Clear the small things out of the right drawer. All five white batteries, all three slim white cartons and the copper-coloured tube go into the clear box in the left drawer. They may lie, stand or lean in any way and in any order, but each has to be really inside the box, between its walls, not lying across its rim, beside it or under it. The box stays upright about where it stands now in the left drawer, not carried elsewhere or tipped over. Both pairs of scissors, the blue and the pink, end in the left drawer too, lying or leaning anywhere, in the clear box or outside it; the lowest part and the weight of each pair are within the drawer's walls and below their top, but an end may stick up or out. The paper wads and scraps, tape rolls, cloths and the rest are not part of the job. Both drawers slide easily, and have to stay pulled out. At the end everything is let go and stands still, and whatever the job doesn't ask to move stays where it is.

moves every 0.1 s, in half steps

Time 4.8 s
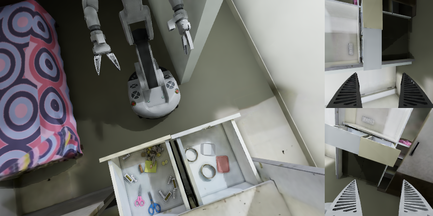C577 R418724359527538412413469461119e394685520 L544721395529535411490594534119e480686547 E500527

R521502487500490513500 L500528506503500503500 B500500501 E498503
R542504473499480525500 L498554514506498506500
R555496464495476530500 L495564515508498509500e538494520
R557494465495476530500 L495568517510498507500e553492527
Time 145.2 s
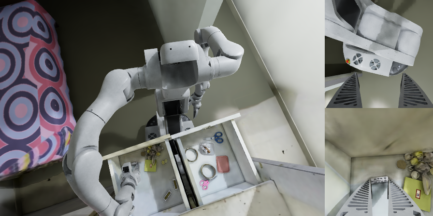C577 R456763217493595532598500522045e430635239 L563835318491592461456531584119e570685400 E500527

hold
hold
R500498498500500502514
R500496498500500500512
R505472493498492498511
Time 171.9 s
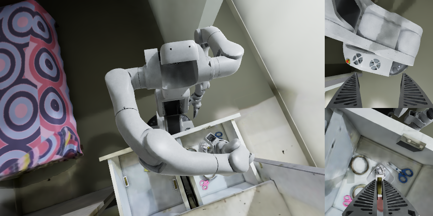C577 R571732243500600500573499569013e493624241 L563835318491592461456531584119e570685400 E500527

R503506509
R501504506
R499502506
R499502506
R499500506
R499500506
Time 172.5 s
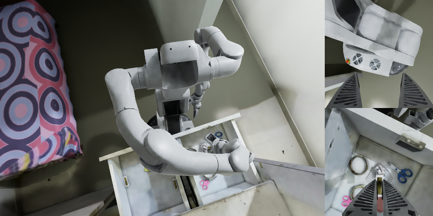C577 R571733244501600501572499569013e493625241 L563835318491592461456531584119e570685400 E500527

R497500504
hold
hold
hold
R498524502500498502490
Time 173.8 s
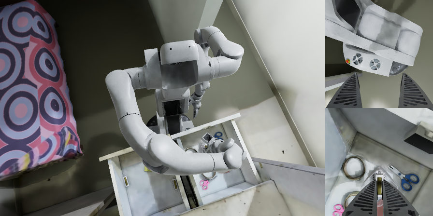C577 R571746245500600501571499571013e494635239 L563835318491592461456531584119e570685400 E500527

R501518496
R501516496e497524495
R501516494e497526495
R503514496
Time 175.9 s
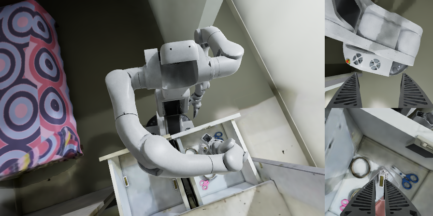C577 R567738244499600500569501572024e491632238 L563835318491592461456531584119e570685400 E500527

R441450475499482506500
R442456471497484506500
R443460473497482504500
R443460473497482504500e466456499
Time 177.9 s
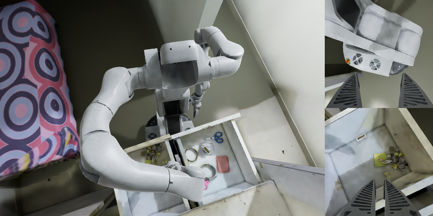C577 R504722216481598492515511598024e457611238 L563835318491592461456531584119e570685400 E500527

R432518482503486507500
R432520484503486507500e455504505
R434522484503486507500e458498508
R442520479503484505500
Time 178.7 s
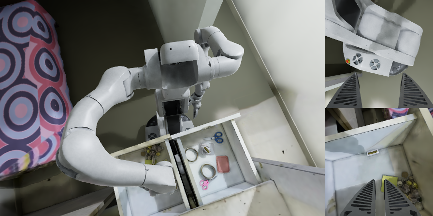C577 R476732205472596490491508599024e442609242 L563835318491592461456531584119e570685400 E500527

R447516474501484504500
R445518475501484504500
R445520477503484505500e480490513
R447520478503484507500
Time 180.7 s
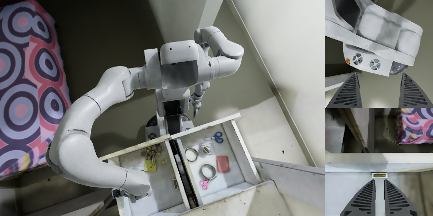C577 R450746195466593487469502595024e433611245 L563835318491592461456531584119e570685400 E500527

hold
R504498499
R504498499
R502498498
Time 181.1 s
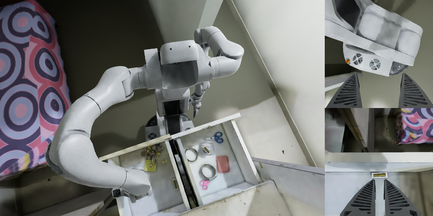C577 R451746195467593487469502595024e432612245 L563835318491592461456531584119e570685400 E500527

hold
hold
R489522494500496500540
R477544490500494500540
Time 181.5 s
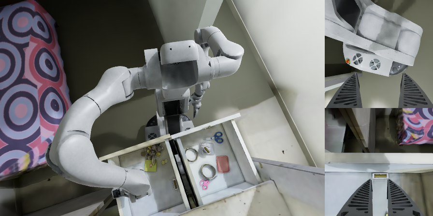C577 R449748193467593486468503595051e432613244 L563835318491592461456531584119e570685400 E500527

R482538497500496500529
R488534498500500500511
R486534496500500500505
R484534496
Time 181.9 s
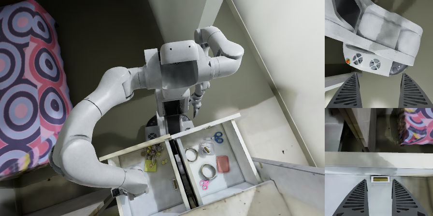C577 R447755193467593485467503594070e431617243 L563835318491592461456531584119e570685400 E500527

R488530498e486530496
R494526499e488530496
R497522504
R498516502
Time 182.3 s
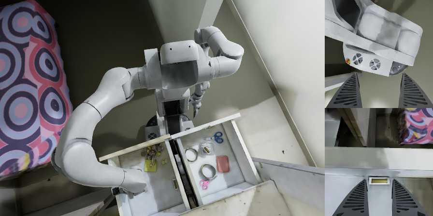C577 R446760193467593486467502594070e430622242 L563835318491592461456531584119e570685400 E500527

R499512496
R499510494
R501510496
R501512496
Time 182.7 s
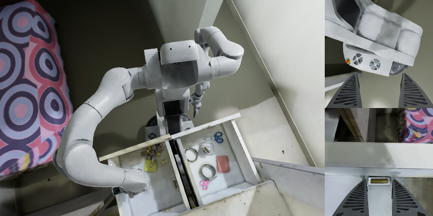C577 R446762193467593486467502594070e430624242 L563835318491592461456531584119e570685400 E500527

R501508496
R501504496
R501500496e494508501
R501500496e494508501
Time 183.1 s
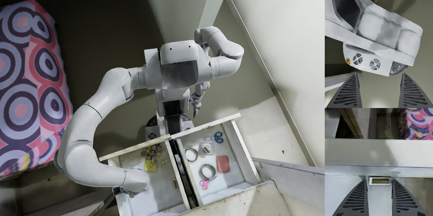C577 R446762192467593485466503594070e430625241 L563835318491592461456531584119e570685400 E500527

R498502502
hold
hold
R500500500500500500460
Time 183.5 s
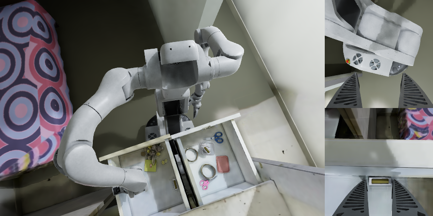C577 R446763192467593486467503594061e429625241 L563835318491592461456531584119e570685400 E500527

R500500500500500500460
R500500500500500500460
R500500500500500500460
R500500500500500500460
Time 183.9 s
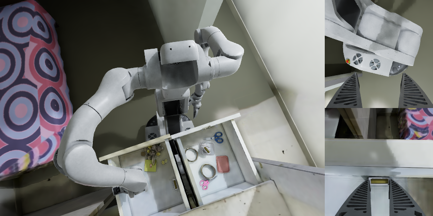C577 R446763192467593486467503594052e429624242 L563835318491592461456531584119e570685400 E500527

R517470509502496500490
R536438516502492500490
R556450515500480498490
R558476517498474500490
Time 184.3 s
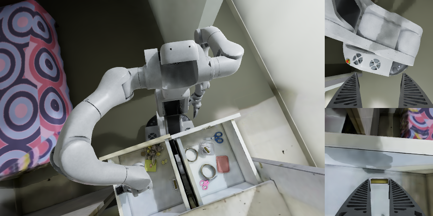C577 R453756196468593484459501591052e431619242 L563835318491592461456531584119e570685400 E500527

R539492510498480500490
R534500505498484500490
R536504505498482502490
R535508509500482502490
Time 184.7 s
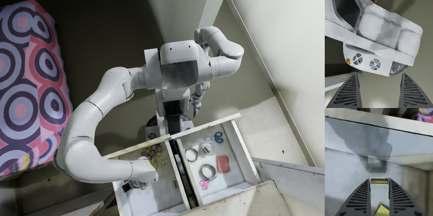C577 R460756198470593480448501585052e434618241 L563835318491592461456531584119e570685400 E500527

R518514503500490500490
R507518497
R504520499
R502518498500498500490
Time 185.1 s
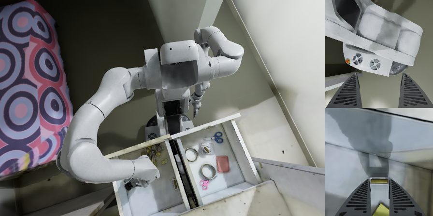C577 R461759199471593479445501584052e435620240 L563835318491592461456531584119e570685400 E500527

R503514496
R501510494
R501510494
R503510494498498500490
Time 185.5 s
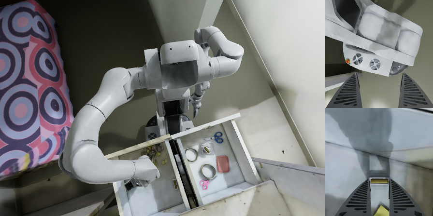C577 R461762199471593479445501583052e436622239 L563835318491592461456531584119e570685400 E500527

R503510496
R501504496
R501500496
R501498494
R501498494
R501498494
R501498496
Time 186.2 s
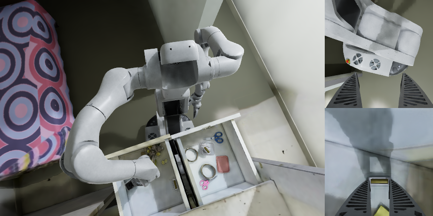C577 R462763198471593479444502583052e436623239 L563835318491592461456531584119e570685400 E500527

hold
hold
hold
hold
R500498500500498500514
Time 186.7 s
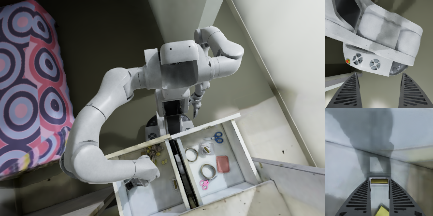C577 R462763198471593478444502583052e436622239 L563835318491592461456531584119e570685400 E500527

R500498500500498500514
R505474505498508498513
R511450510499516494500
R507450507498526490500
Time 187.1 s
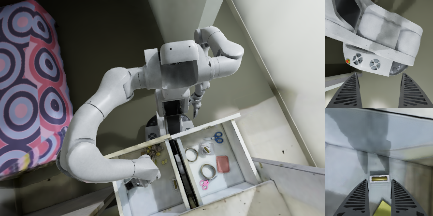C577 R463757199472594479450504586064e434620241 L563835318491592461456531584119e570685400 E500527

R503460505496534485500
R500476502496538485500
R496484499496538485500
R492490499498538488500
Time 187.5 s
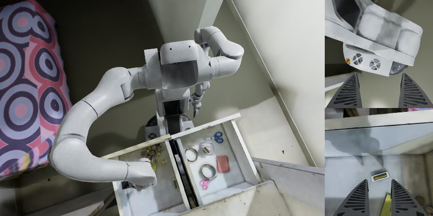C577 R464752199477596483474511596064e427622243 L563835318491592461456531584119e570685400 E500527

R493490503500538488500
R493492503500536486500
R491492503498536486500
R494490501498538486500e480508513
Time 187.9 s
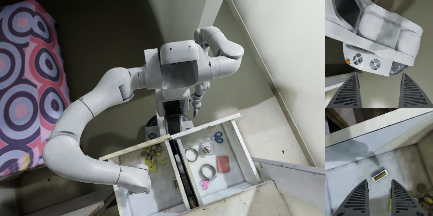C577 R463749199483598487500513599064e422626246 L563835318491592461456531584119e570685400 E500527

R493492503500538488500e484502510
R493490495500538490500
R493494495502538490500
R490500500503538490500
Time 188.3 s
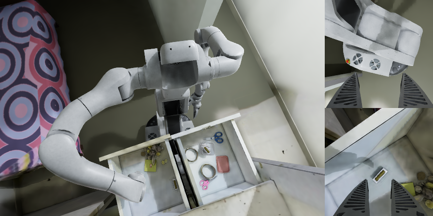C577 R463748198488599491527512596064e420628247 L563835318491592461456531584119e570685400 E500527

R490500500504538488500e493496507
R490500500504538488500e495488507
R498492488500538490500
R498494490500538490500
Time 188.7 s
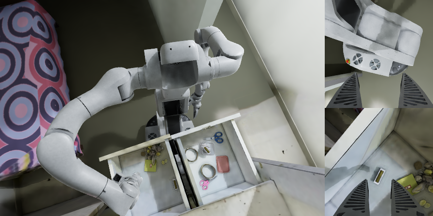C577 R461747198492600495549508587064e418627248 L563835318491592461456531584119e570685400 E500527

R495498495502536490500
R492498497504536488500e493492509
R494496497504538488500e493488509
R500492486499522494500
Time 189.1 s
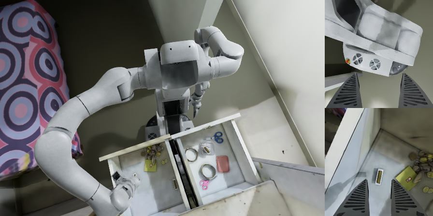C577 R460747198499600499571502570064e416627250 L563835318491592461456531584119e570685400 E500528

R499496492498508498500
hold
hold
hold
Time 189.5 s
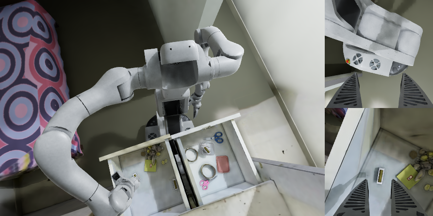C577 R460747197499600498573502569064e416627250 L563835318491592461456531584119e570685400 E500528

hold
hold
hold
hold
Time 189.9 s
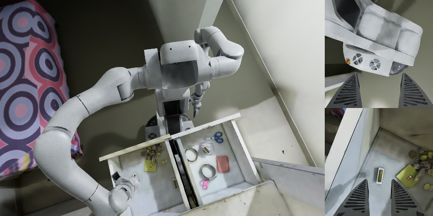C577 R460747197500600498573502568064e416627250 L563835318491592461456531584119e570685400 E500528

R504526503500500500481
R503548505500500500481
R503540509502500500492
R501534506
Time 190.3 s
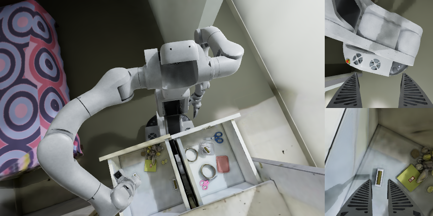C577 R461752198500600498573501568044e416630249 L563835318491592461456531584119e570685400 E500528

R498536500
R496536499
R496530499
R496524499
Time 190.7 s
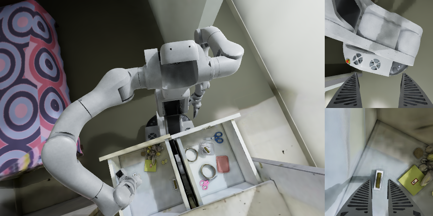C577 R461758198501600498574501568044e417633248 L563835318491592461456531584119e570685400 E500528

R496520499
R496518499
R494516497
R494514497
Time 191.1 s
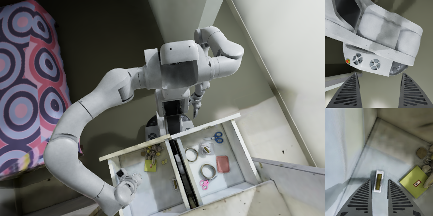C577 R461762198500600498574501568044e417634247 L563835318491592461456531584119e570685400 E500528

R496514499
R498514500
R496512499
R496508497
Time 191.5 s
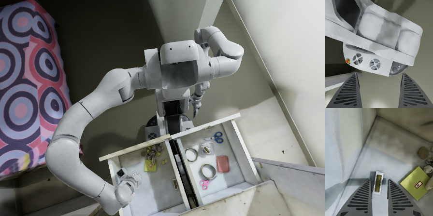C577 R461764198500600499574501568044e417635247 L563835318491592461456531584119e570685400 E500528

R496504497
R496502497
R496502497
R496502497
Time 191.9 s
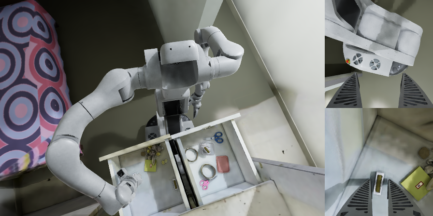C577 R461764198500600498573501568044e418635247 L563835318491592461456531584119e570685400 E500528

hold
hold
hold
R500500500500500500460
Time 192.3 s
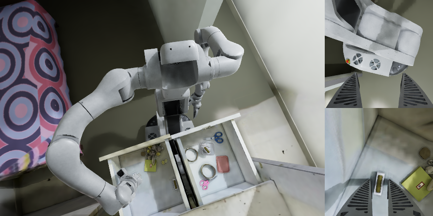C577 R461764198500600498573501568034e418635247 L563835318491592461456531584119e570685400 E500528

R500500500500500500460
R500500500500500500476
R500500500500500500488
R500500500500500500488
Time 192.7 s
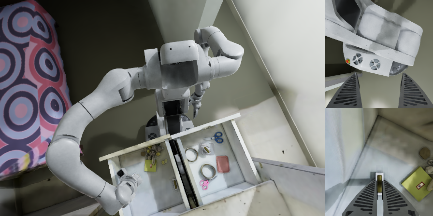C577 R461764198500600498573501568013e418635247 L563835318491592461456531584119e570685400 E500528

R500500500500500500488
R505454505
R513408508
R540394518
R563400522496500497490
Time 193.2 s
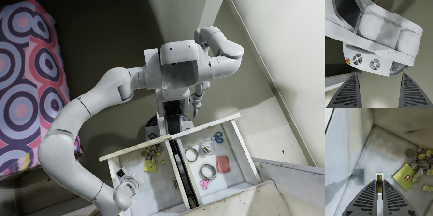C577 R466749201500600499574501567013e418627248 L563835318491592461456531584119e570685400 E500528

R573406527
R575404528
R575404526
R573406525
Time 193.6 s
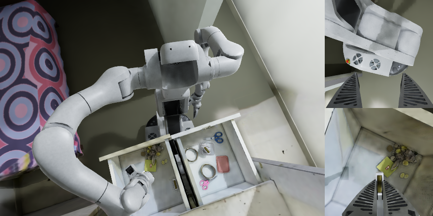C577 R481731207501600498574501567013e423615248 L563835318491592461456531584119e570685400 E500528

R565420524498496500490
R559432523
R555446525
R557456525498498500490
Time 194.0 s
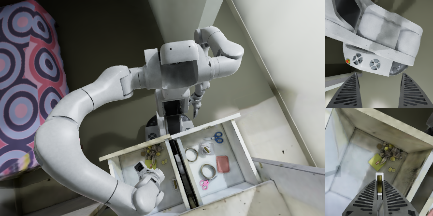C577 R491721211501600498573501568013e430606249 L563835318491592461456531584119e570685400 E500528

R561468523
R565474524496498497490
R567484526
R566490528
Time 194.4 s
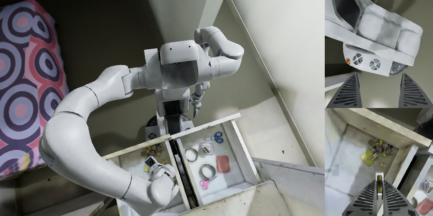C577 R505716217502600497573501568013e439599249 L563835318491592461456531584119e570685400 E500528

R566494528
R566498528
R567502526498498500490
R567504526e542500490
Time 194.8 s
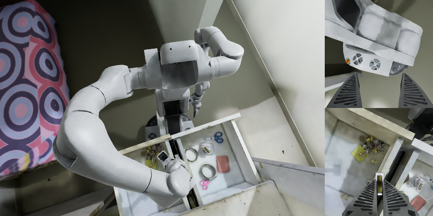C577 R517716221503600496573501569013e448596248 L563835318491592461456531584119e570685400 E500528

R565508528e540506488
R564512530500500498490
R564514532
R564516532
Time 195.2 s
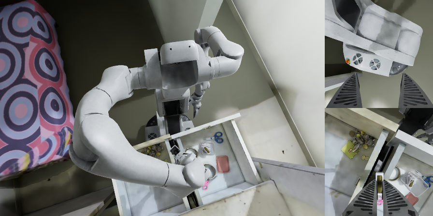C577 R531718227504600495572501569013e458597246 L563835318491592461456531584119e570685400 E500528

R564518530500498498490
R564518530
R564518532
R564518530
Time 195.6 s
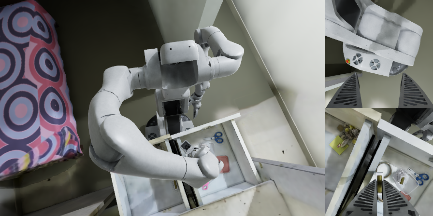C577 R544722233504600495572500570013e469599245 L563835318491592461456531584119e570685400 E500528

R564518530e548528489
R564518532500498498490e546532489
R564522534
R562520534
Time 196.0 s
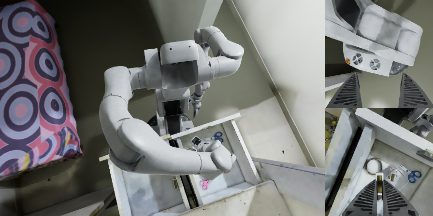C577 R555725237505600495571500570013e478604244 L563835318491592461456531584119e570685400 E500528

R539512522
R533510519
R539508522
R539508522500500498490e523530493
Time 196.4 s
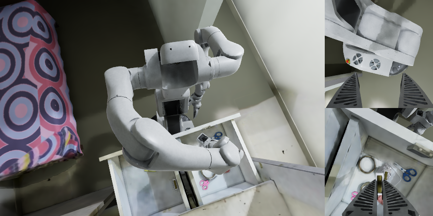C577 R563727240505600495571500570013e485607245 L563835318491592461456531584119e570685400 E500528

R526506516e510528489
R517512511
R515514506
R515514508
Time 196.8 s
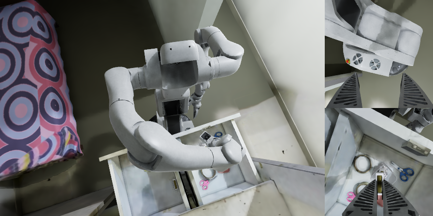C577 R568730243506600495571499570013e488612243 L563835318491592461456531584119e570685400 E500528

R513510506
R509508505e503524490
R509506505e500528488
R507508507
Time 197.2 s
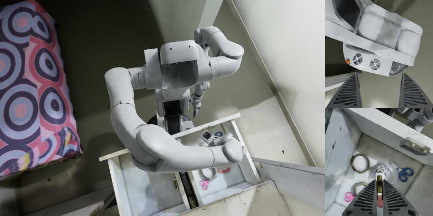C577 R569732244506600494571500570013e489615242 L563835318491592461456531584119e570685400 E500528

R507508505
R510506503
R506502503
Re499510496
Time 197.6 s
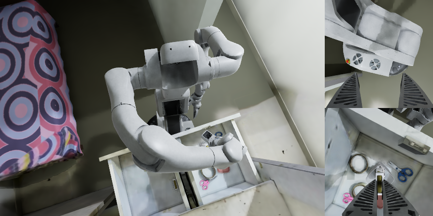C577 R570733244506600495571499570013e490617242 L563835318491592461456531584119e570685400 E500528

Re497510495
hold
hold
hold
R504520501
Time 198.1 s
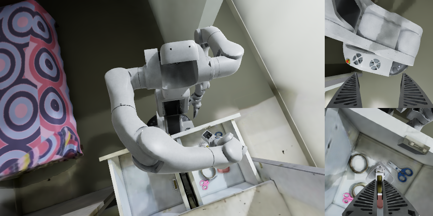C577 R571733244506600495571499570013e489619241 L563835318491592461456531584119e570685400 E500528

R504538501
R502544502500498500490
R500528502e498534490
R498524502e496538487
